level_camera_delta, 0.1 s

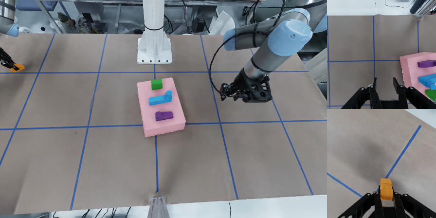R -927 735 621, 1 100 0, -58 0 82, 31. L 315 516 299, -1 100 0, -100 -1 -4, 54. Camera 789, 4 91 42, 100 -5 0

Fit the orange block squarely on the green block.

R552495431499502503469 L500500500500500500501
